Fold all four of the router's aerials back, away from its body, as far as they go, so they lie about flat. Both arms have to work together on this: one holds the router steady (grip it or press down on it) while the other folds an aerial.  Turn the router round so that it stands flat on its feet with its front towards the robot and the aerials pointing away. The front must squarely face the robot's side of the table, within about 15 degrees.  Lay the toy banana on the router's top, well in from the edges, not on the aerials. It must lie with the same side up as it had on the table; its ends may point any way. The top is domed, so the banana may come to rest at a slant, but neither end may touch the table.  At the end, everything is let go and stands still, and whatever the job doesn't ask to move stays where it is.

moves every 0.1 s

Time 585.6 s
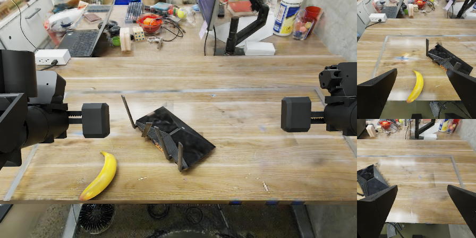C546 R568587340498563578600500502085 L444590336501565576600500500086

R493508504498501506460 L504503510500503503460
R485516507495502511460 L507507520499507505460
R474528513490504520460 L514512536499513509460
R466536518487506526460 L518515546499516512460
R460543521483509529472 L523517554499518515472
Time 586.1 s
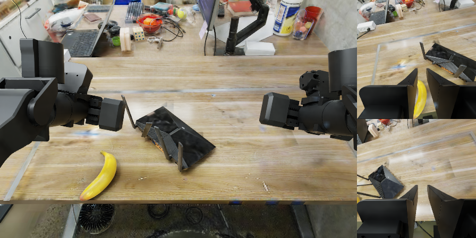C546 R557600346485572568596528492008 L450596352506567574597513480007

R458545522481510529484 L523518557499519515485
R456545522479512527500 L523519559500519515500
R456545522477514526500 L523519558500519515500
R457544521476516523500 L523518558500518515500
R458544522474517522500 L523518557500518514500
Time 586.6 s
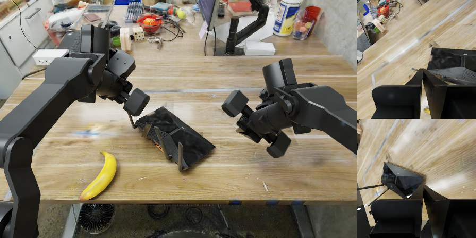C546 R536624356465583544569554453000 L461606381513571570579535450000

R458544522473519519500 L520516551500516513500
R458543521473519517500 L518516545500514511500
R467538517477516512500 L511509529501509507500
R473533514482513509500 L506505516500505504500
R485524508489508505500 L503502507
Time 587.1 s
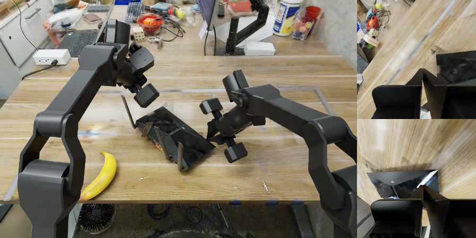C546 R519644364457587522539540417000 L467613397516573567563544437000

R492518504495504503500 L501500503
R497511502
R499509501
R500506500
R500505500
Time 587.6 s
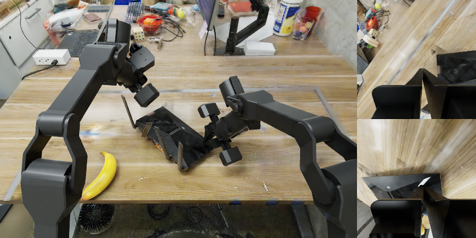C546 R518648364455587521537540416000 L467613397516573566563545436000

R500504500
R500503500
R500504500
R500504500
R500503500
R500503500
R500504500
R500503500
R500503500
R500503500
R500503500
R500503500
R500504500
R500503500
R500503500
R500504500
R500504500
R500503500
R500503500
R500503500
R500503500
R500503500
R500504500
R500503500
R500503500
R500503500
R500504500
R500503500
R500503500
R500503500
R500504500
R500503500
R500503500
R500503500
R500504500
R500503500
R500503500
R500503500
R500503500 L499507499499500500500
R500503500 L499515499497500500500
R500503500 L495523495495500501500
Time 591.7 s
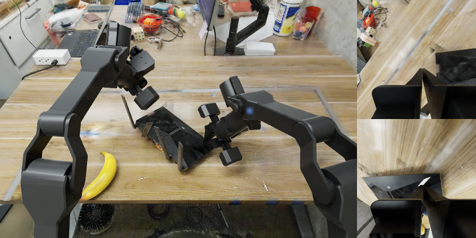C546 R518648364455587521537540416000 L467617397515575564563543435000

R500503500 L492526493494500501500
R500503500 L481523483492499502500
R500503500 L473513474492498503500
R500503500 L460512462486496505500
R500503500 L452517455481495507500
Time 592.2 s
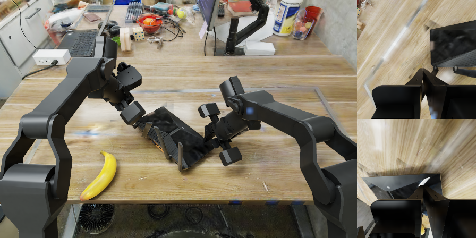C546 R518648364455587521537540416000 L454626384510586550563533430000

R500503500 L452528456477493509500
R500503500 L458539462475493510500
R500503500 L470546472476494509500
R500503500 L478549480478494507500
R500503500 L487539489486496505500
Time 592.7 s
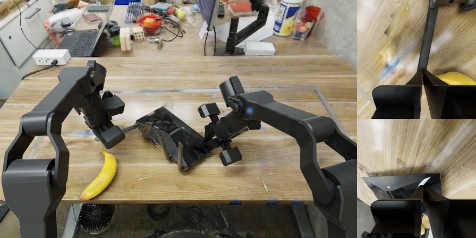C546 R518648364455587521537540416000 L437645368493599513567514427000

R500503500 L494528494493498503500
R500503500 L501508499
R500504500 L505496500500499499500
R500503500 L519481506503500495540
R500503500 L532467512507501491540
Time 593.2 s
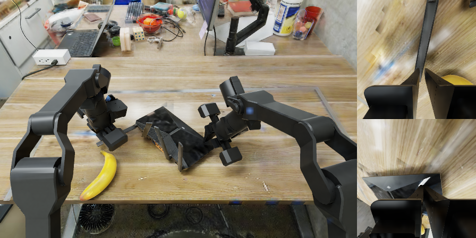C546 R518648364455587521537540416000 L441645368495599512569512428020

R500503500 L548457521513502486533
R500503500 L557455526517502482511
R500503500 L563462526517503480500
R500503500 L565469524516504479500
R500503500 L559481509509503484500
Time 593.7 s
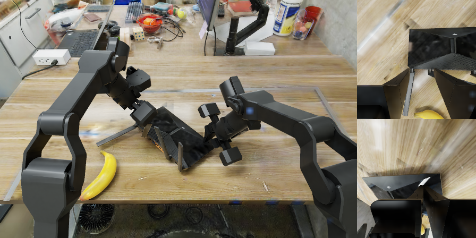C546 R518648364455587521537540416000 L470628380525590536569510429042

R500503500 L553491496502502489500
R500503500 L541498479495501496500
R500503500 L534500468492501499500
R500503500 L516501464492500502500
R500503500 L503501464493500503500
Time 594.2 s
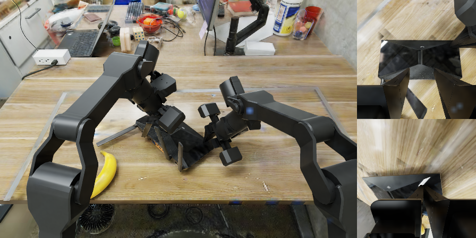C546 R518648364455587521537540416000 L487626368529591528569500427042

R500503500 L481506461493500507500
R500503500 L466509458493500510500
R500503500 L457521458491499514500
R500503500 L457531459488499516500
R500503500 L466541468488499517500
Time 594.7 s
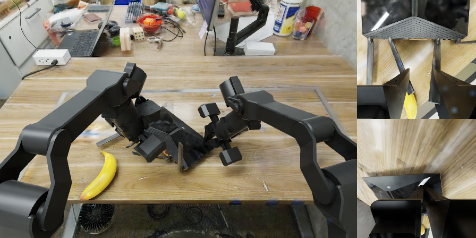C546 R518648364455586521537540416000 L470635348510599513569502427042

R500503500 L474546476490499516500
R500503500 L484539487494499511500
R500503499 L491531493496500507500
R501503500 L497512499498499503500
R501504499 L500500500
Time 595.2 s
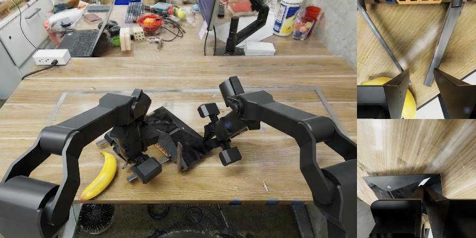C546 R517648364454586521537540416000 L465649342496600504568505427041

R501503500 L512479506501500496460
R501504500 L522464510503500493460
R501504499 L540452519504500487474
R501503500 L551450522503500484500
R501504499 L557456524505500482500
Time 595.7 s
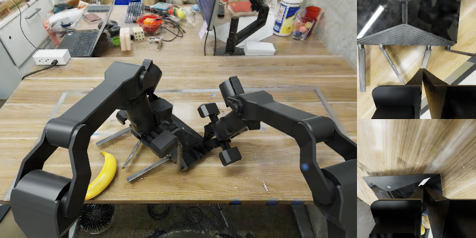C546 R517648364454586521537540416000 L481630351514599509569497428000

R501503500 L559464522505500482500
R501504500 L553479507502500486500
R501503500 L547489493500501491500
R501503500 L530498478498501497500
R501503499 L515500471497500500500
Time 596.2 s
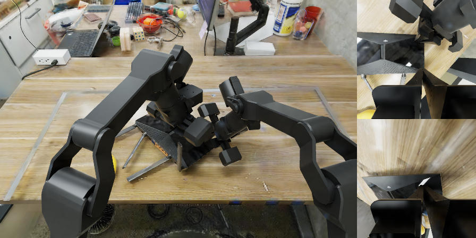C546 R517648364454586521537540416000 L503623349529595510568487428000

R501503500 L492503466497499504500
R501504500 L477504466499499507500
R501503499 L464513463500500512500
R501503499 L459522461500500515500
R501504500 L461535464500500517500
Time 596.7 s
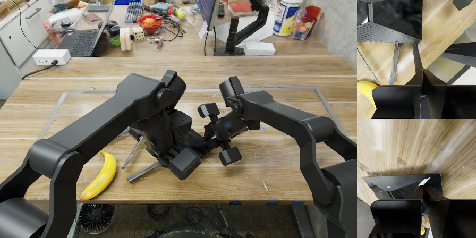C546 R517648364454586521537540416000 L489629331512599508570497428000

R501504500 L466544469501500518500
R501503500 L477546478501500516500
R501503500 L484543486501500513500
R501503499 L491530493500500507500
R501503500 L496519497500500503500
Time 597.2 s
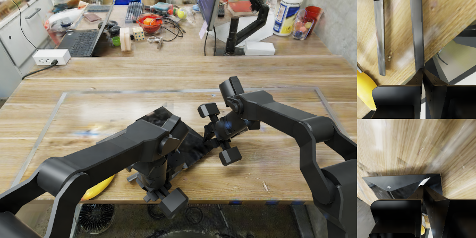C546 R517648364454586521537540416000 L480648321491599509568513427000

R501504500 L499507500
R501503500 L500503500
R501503500
R501503500
R501503500
R501503500
R501503500
R501503500
R501503500
R501503500
R501503500
R501503500
R501503500
R501503500
R501503500
R502499499501493497500 L499494504500501498500
R503495499503486495500 L497487508501501495500
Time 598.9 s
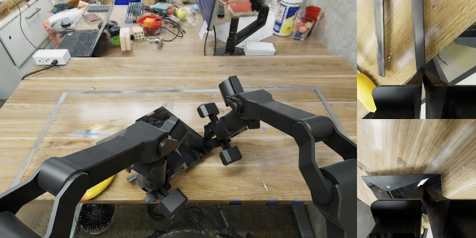C546 R518648364455587519542540418000 L480648322492599509568512428000

R509491497507475492500 L491482525503501490500
R515488495509468491500 L487482538504501487500
R522491493511462490500 L481488551505501486500
R526496491511461491500 L478494558507500485500
R528501490510461492500 L476499561508502486500
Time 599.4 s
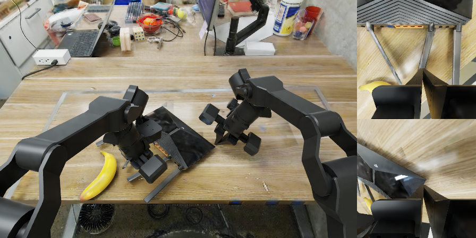C546 R527645361460591507584540464000 L471643345515597517569502428000

R528502490509461494500 L476499562509503486500
R527502490509463496500 L477499560510504487500
R526503491508465497500 L477500558510504488500
R519503494506474498500 L485504546508504491500
R512501496504483499500 L491507536507504494500
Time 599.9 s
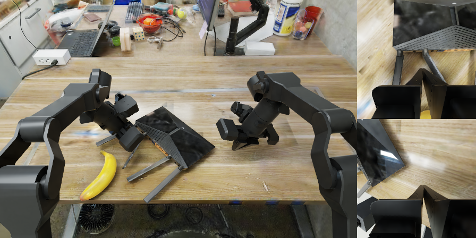C546 R539646357462592496590538520000 L460645371535589530565500424000

R505500499502492500500 L500512523504503497500
R502499500501497500500 L504516515
L507516509
L508513508
L507509508
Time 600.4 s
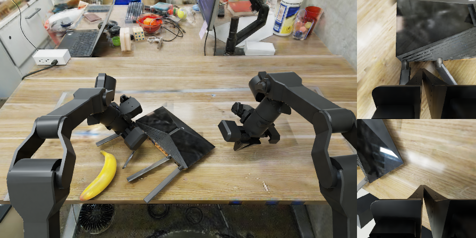C546 R540646357462592495589538525000 L462652378537587531564501423000

L507504508
L507501508500502500500
L507500508500504500500
L511499512501506500500
L515499515501507501500
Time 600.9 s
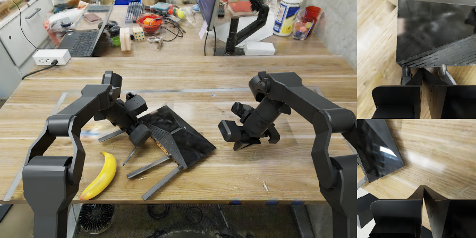C546 R540646357462592495589538525000 L466653383538587530560501420000

L521498520504506500500
L526499523506506499500
L529499525508502497500
L532498523508498495500
L533499520507495493500
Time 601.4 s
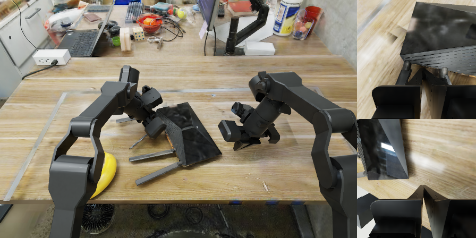C546 R540646357462592495589538525000 L479653394543582538557508418000

L533498519506494491500
L529499515504494492500
L524499511503494493500
L516500506501496495500
L509500503500498497500
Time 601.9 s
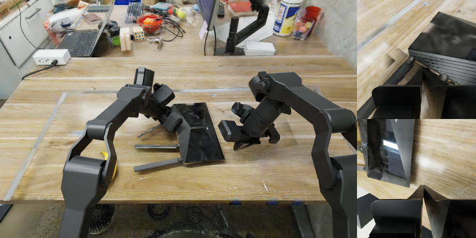C546 R540646357462592495589538525000 L490654400547575547566506425000

L504500501
L503500500
hold
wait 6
R500501501 L499495499
R499500503 L498488499501500500500
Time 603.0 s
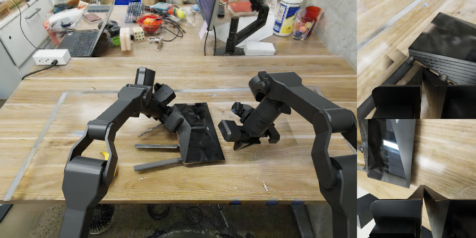C546 R540646357462592496589538525000 L491653400547575546566505425000

R499500505 L496478495501499500500
R499500506 L492471493500498501500
R499499507 L483473480494494504500
R499499507 L474478470489491506500
R499500507 L465489458485489508540
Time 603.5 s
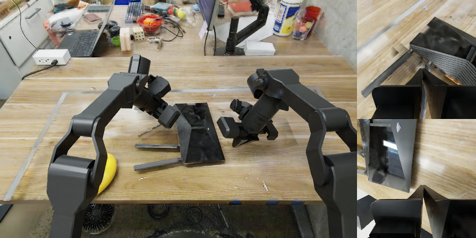C546 R539646360462592496589538525000 L484641390539582542571502430004

R499500507 L460497452484488509540
R499500507 L458502447483487509540
R499499507 L458503447484486509535
R500500505 L458503446484486509516
R500500503499500500500 L458503446484486509507
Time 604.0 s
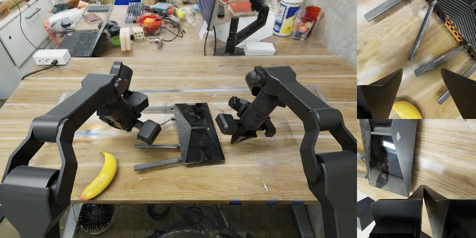C546 R539646363462592495589538525000 L465640364518596523585497448065

L458502447485486509500
L458503448485486509500
L463503452486487508500
L467502458487488507500
L478501473492492505500
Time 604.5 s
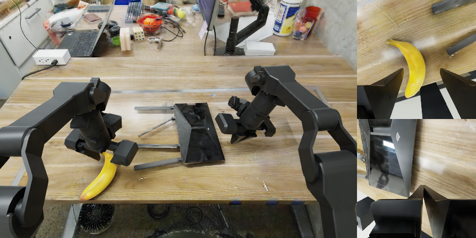C546 R539646363462592495589538524000 L448640340502600501595498467064

L487500484495495503500
L494500494
L497499498
hold
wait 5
R499502499500500500506 L499506500
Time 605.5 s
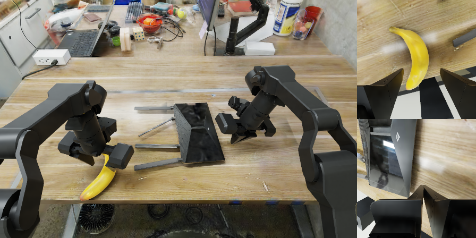C546 R539646363462592495589538524000 L446640337501600499596499470064

R499504497 L498513499
R498507494500499500500 L497522498500502500500
R497509492 L496528498
R497510491501499499500 L497528499
R497511491502499499500 L498524499500501500500
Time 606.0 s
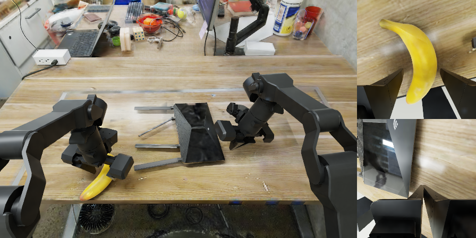C546 R537650360463593495589537526000 L444651337501600499595499469064

R497510492 L499516499
R497509492501499500500 L499511499
R498507494 L500505500500500500495
R499504496 L500503500499500500495
R500502498 L500501500499500500492
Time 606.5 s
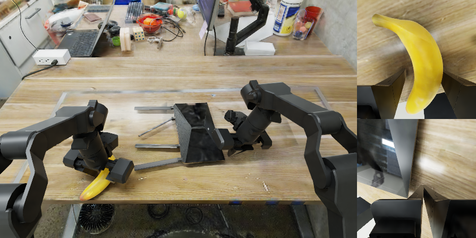C546 R536654357463593496589537528000 L444655337500600499595500468056

L500501499500500500492
L500501499500500500492
L501501499500500500492
L500501500500500500492
L501501500499500500492
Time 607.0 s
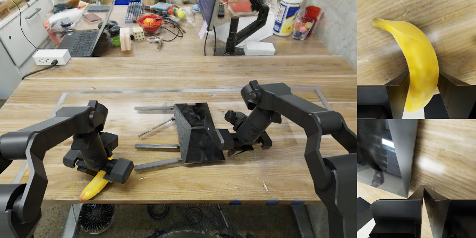C546 R536654356463593496589537527000 L443655337500600499595500468038

L501501500499501499492
L501501499500501500495
L500501499500500500492
L501501499500500500495
L501501500500500500495
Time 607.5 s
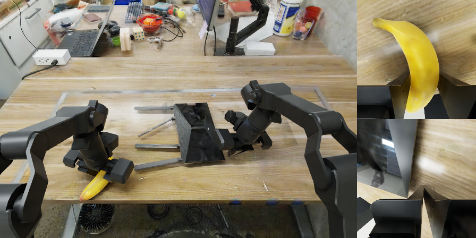C546 R536654357463593496589537527000 L443655337500600499595500468035

L500501500499500499506
hold
hold
hold
hold
R498500500500499500500 L501494499
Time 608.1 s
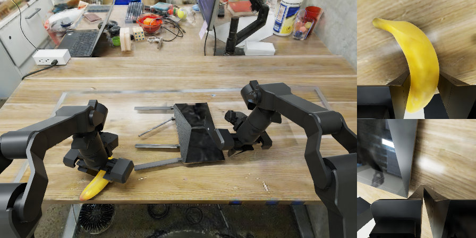C546 R536654357463593496589537527000 L444655337500600499595499468035

R497500500 L500486499
R495500499501498500500 L499475500502504501500
R493501498 L499466501504507501500
R491501496502497501500 L497463505505512501500
R490500494503497501500 L494463508506516501500
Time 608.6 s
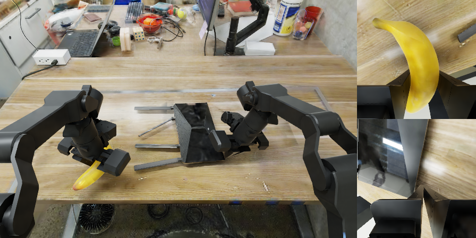C546 R533654355463593497588536531000 L443641338500600503590501457035

R484499492506495501500 L489468515508518502500
R478499490508494502500 L486471520509518503500
R469499488510492503500 L483476524508517504500
R463499487512491503500 L481478526508516504500
R456498488512489504500 L480479527508517505500
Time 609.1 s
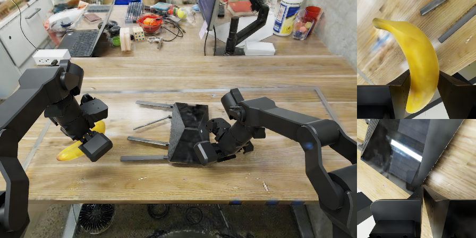C546 R520653350459591507582533547000 L435629349499598518573513433035

R452498491512489504500 L480480527508517506500
R451498495512490503500 L481480527507517507500
R450498497511492502500 L481480527507517507500
R449498502512495498500 L481479528507517508500
R449499504513497494500 L480479527507517509500
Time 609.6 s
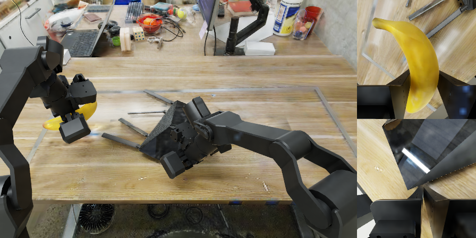C546 R497653348455588517573525564000 L426620362496595530550528418035

R450499509513500491500 L483482524506515508500
R450499511513502489500 L485484521506513507500
R451498516511507490500 L490491513504508505500
R454498519510511492500 L494494508502505504500
R457499524510516499500 L498497503500503502500
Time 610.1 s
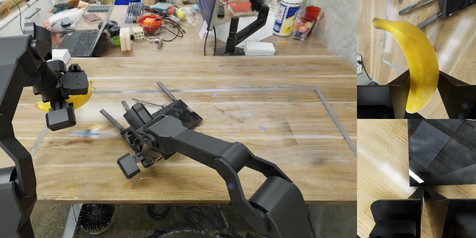C546 R471653356474588540581497559000 L419614371493592538530539413035

R458498528512519505500
R460498531515515511500
R462497533518510514500
R466498533520502514500
R471496534520498513500
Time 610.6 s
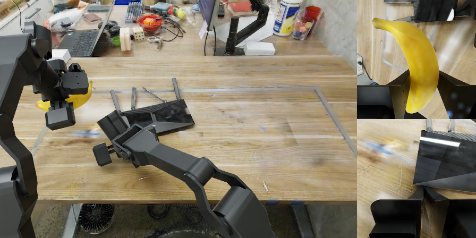C546 R451653372468567567590500544000 L419614371493592538529539412035

R479499527517496509500
R486498522513496506500
R492500512507497504500
R497500506504498502500
R499500502
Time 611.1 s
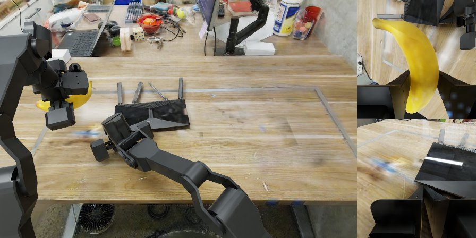C546 R446653379458552574587500549000 L419614371493592538529538412035

hold
hold
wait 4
R501496497 L501501500
R503491495
R512484486498499498500 L507502503501501500500
